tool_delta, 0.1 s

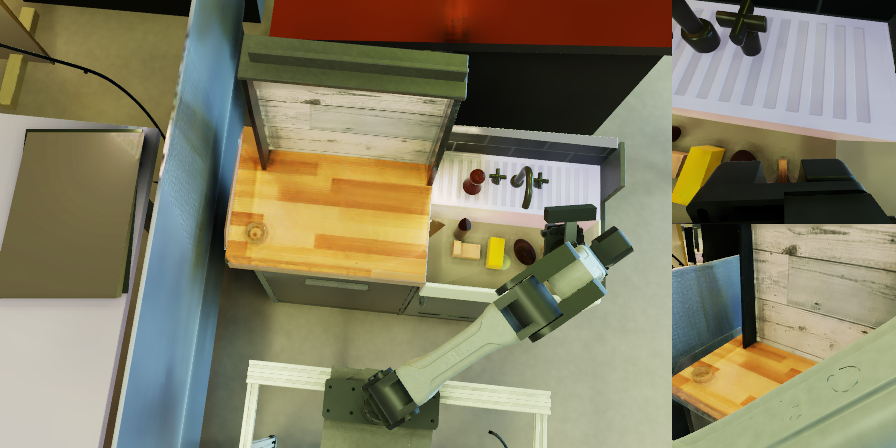R 441 1402 327, -4 83 56, 100 0 7, 9. Camera 1418, 0 96 27, 100 0 0

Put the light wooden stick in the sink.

R500500500500500500491
